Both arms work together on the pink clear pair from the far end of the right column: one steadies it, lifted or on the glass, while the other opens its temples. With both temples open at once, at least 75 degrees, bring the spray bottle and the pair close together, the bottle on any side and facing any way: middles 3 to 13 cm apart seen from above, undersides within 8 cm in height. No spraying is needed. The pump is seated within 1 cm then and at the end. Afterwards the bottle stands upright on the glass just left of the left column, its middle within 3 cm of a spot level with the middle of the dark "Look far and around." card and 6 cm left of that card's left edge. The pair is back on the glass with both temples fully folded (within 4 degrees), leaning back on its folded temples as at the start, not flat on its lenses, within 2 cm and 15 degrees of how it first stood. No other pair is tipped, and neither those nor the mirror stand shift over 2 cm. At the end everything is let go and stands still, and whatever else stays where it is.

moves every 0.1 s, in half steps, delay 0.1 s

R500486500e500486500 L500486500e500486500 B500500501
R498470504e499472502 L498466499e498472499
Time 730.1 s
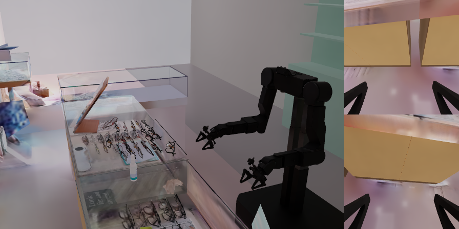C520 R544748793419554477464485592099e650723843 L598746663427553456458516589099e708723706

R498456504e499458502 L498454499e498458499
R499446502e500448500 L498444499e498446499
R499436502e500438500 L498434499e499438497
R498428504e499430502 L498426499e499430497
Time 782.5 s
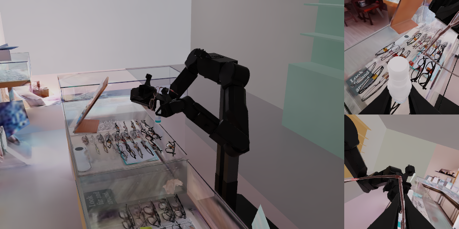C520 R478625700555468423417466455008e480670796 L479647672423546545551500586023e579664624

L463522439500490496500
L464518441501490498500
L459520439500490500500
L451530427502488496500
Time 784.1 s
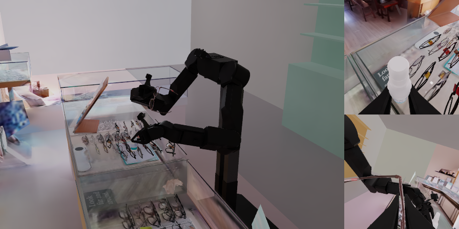C520 R478625700555468423417466455008e480670796 L452670634417547531535501594023e568660621

L481544483503494499500
L483544484503494497500
L489536491503496497500
L491530496
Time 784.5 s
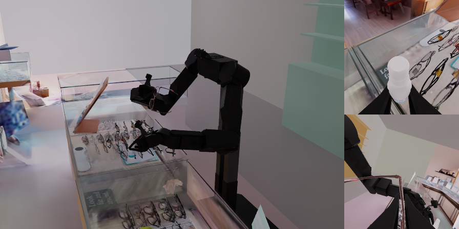C520 R478625700555468423417466455008e480670796 L450676631416547528533501594023e567661622

L493526497
L494528499
L494524499
L495516502
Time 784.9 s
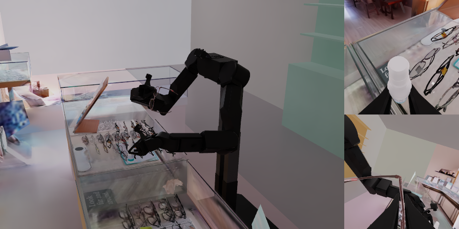C520 R478625700555468423417466455008e480670796 L449680630416547528532501595023e566661622

L495516502
L494518504
L496522505
L498520506
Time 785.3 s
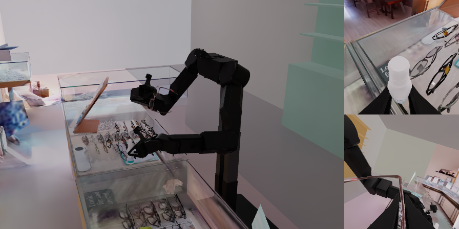C520 R478625700555468423417466455008e480670796 L449682630416546528532501595023e565661623

L498514504
L498512504
L499510506
L499510506
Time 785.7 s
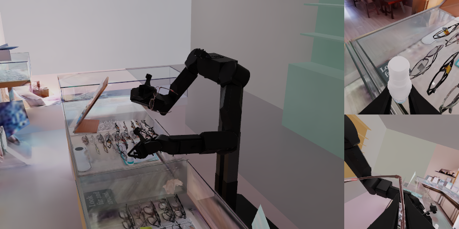C520 R478625700555468423417466455008e480670796 L449683629416546528532501595023e565661623

L498510506
L500508504
L501506503
hold
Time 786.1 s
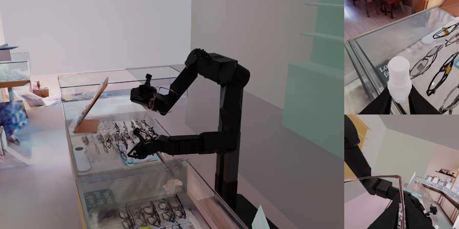C520 R478625700555468423417466455008e480670796 L448684630416547528532500595023e565662623

L501502503501498498528
L502502501501498498528
L525482493500500500517
L551468483
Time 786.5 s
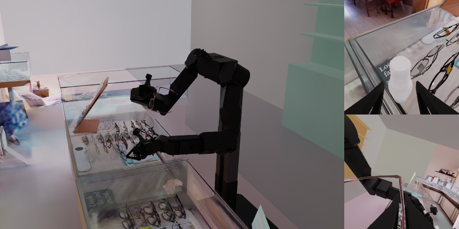C520 R478625700555468423417466455008e480670796 L448684631417547528532499595049e566662623

L548468479
L553454473498502506495
L559436484499506506495
L573420488495512511490
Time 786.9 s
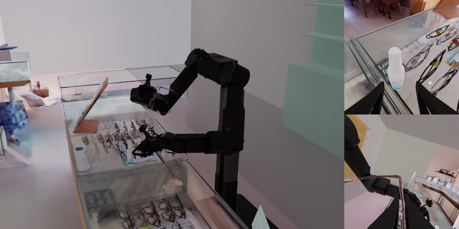C520 R477625701555468423417466456008e480670796 L457677629417546531534498594046e573660621

L569406497497518516490
L560412523497520518490
L555422545495520517490
L549442562498520514490
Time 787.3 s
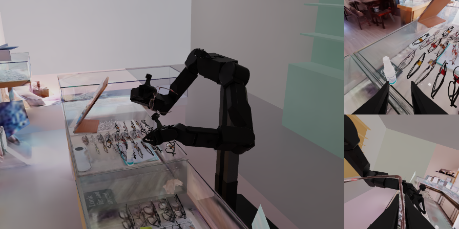C520 R477625701555468423417466456008e480670796 L471660633418537543548504588028e584654616

L541454561499518513490
L535458554500516511490
L534460552497516512490
L536456553497516512493
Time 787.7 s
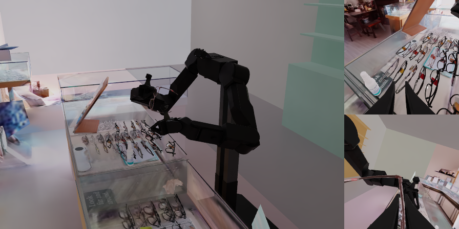C520 R477625701555468423417466456008e480670796 L477653645421530553558509581011e589654616

L536458553499514513495
L537458555499516513495
L538460558497516512500
L535460554497514512500
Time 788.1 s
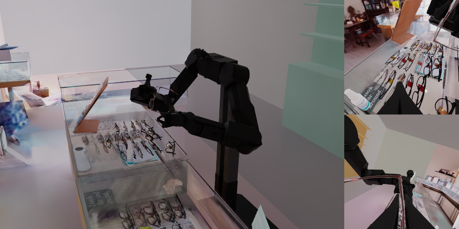C520 R477625701555468423417466456008e480670796 L482647655425524561565513575000e591654617

L537460555499516513500
L538458558500516511500
L535460556500514511500
L536460559499516513500
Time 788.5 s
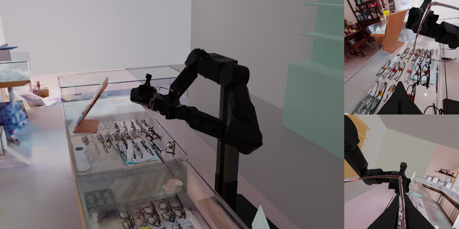C520 R477625701555468423417466456008e480670796 L488640666430519569572519567000e591655617

L538460560499518513500
L535460561500518511500
L534458562501518513500
L536458563499518513500
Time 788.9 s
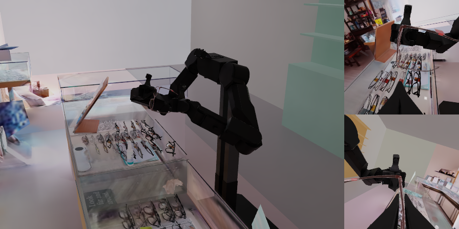C520 R477625701555468423417466456008e480670796 L495633678437514577577525558000e590655617

L533460560499516513500
L524472541498512510500
L518476534499510506500
L517478531499508506500
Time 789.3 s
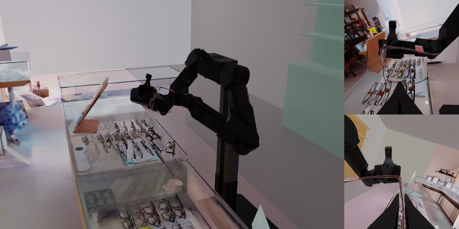C520 R477625701555468423417466456008e480670796 L499628686443511581580530552000e588656618

L518474534501508509500
L516480529500508504500
L514484523498508504500
L512484518500506504500
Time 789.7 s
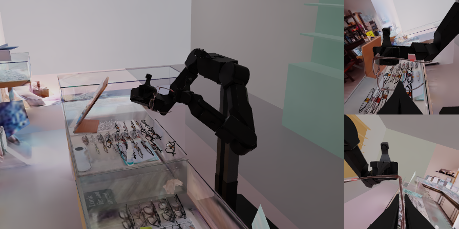C520 R477625701555468423417466456008e480670796 L502625691447509584581532548000e585657618

L510486517
L510486517498504504500
L514486519498506504500
L510486517500506504500
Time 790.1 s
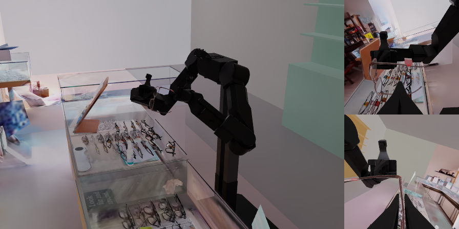C520 R477625701555468423417466456008e480670796 L503624693448508585582534547000e584657618

L510490513
L506492507
L505492504
L505492504
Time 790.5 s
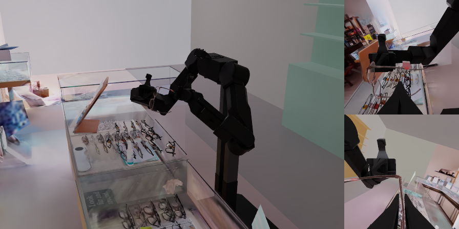C520 R477625701555468423417466456008e480670796 L504623694449507586582534546000e583658619

L505492504
L503496503
hold
hold
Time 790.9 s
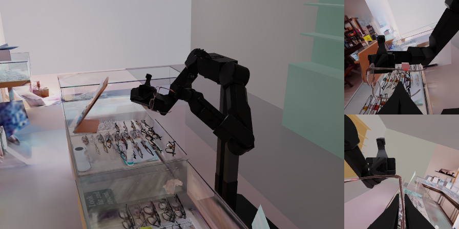C520 R477625701555468423417466456008e480670796 L504623695450507586582535545000e581658619

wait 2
L497486527
L492474555
L501472555502506505500
L499482548502506505500
L484492543
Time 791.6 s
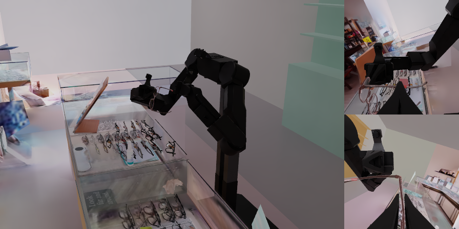C520 R477625701555468423417466456008e480670796 L502619703449507586582534546000e572661621

L484502543
L488518532
L481550509
L475570498502498494500
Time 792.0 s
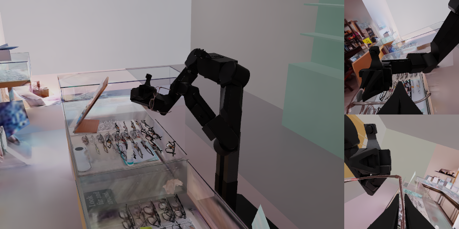C520 R477625701555468423417466456008e480670796 L500620710451506587581539544000e567664625

L473560491505496489500
L463550484504496491500
L450552481
L447552477503494493500
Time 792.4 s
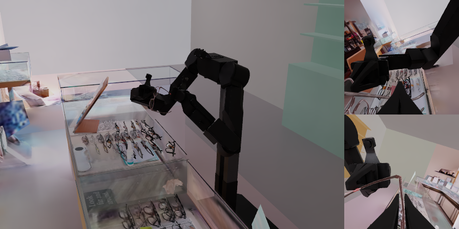C520 R477625701555468423417466456008e480670796 L496630709452506587582538543000e570668628

L440542472503494493500
L434534467501496494500
L439524470501494494500
L444508469502494496500
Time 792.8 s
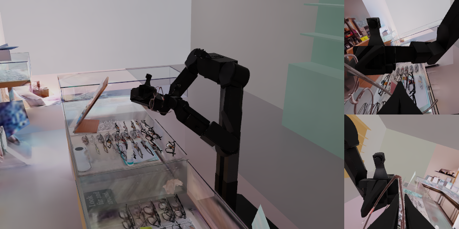C520 R477625701555468423417466456008e480670796 L487637706451506587583535544000e567669630

L448502473
L450500474
L463500480
L490510493
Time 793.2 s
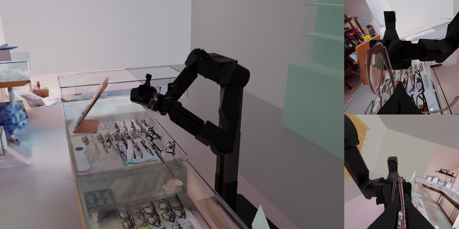C520 R477625700554468422417466456008e480670796 L479636702451506587582535544000e562667629

L499516497
L518530493
L534544486
L534562477
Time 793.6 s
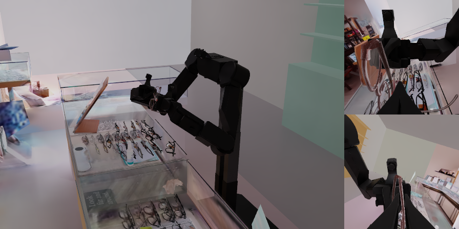C520 R477625700555468422417466456008e480670796 L481639702451505587583535544000e564668630

L519570467
L505558467500494496500
L491568476501492494500
L486576487499494497500
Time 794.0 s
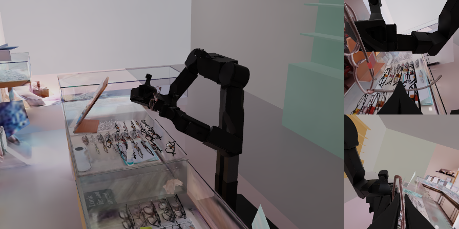C520 R477625700555468422417466456008e480670796 L485651699452507587582538542000e573673634

L485580496505496493500
L489552495505496493500
L483536504505494493500
L479532519502494496500
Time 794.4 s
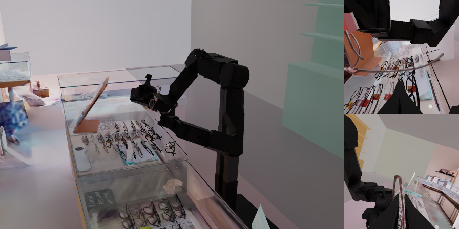C520 R477625700555468422417466456008e480670796 L484661700452507587583537543000e574677639

L482518536504496495500
L492502540
L516478529
L534454517
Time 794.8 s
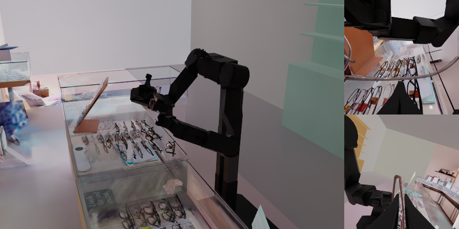C520 R477625700555468422417466456008e480670796 L480662705450506586582534546000e572679643

L540436508
L541432505
L519426495
L499416487496502505500
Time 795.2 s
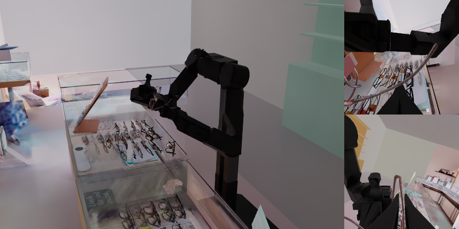C520 R477625700555468422417466456008e480670796 L487647707450505587583531546000e571676638

L472428475494500504500
L463450473
L461476475
L460494472
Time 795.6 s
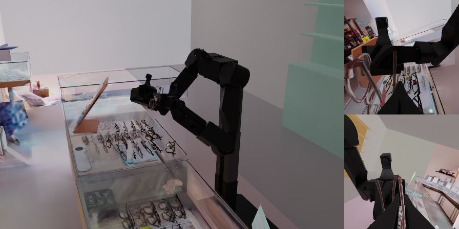C520 R477625701555468422417466456008e480670796 L483635704451505587582536544000e563670632

L476506481
L488508486
L510518487
L529524484
